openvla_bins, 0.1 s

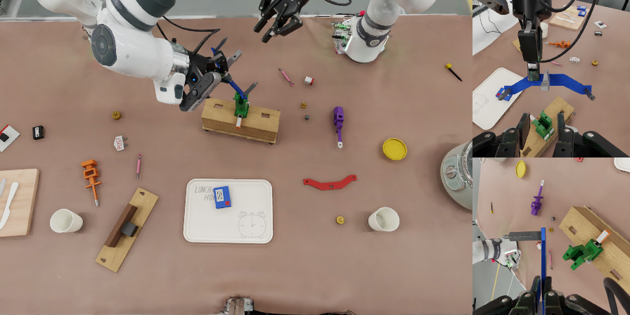R -30 -217 804, 60 -5 80, -64 56 52, 5. L 68 -324 767, -60 57 56, -50 -81 29, 32. Camera 1050, -2 -33 -94

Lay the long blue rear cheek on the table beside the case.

128 128 128 128 128 128 1 128 129 128 128 128 127 97
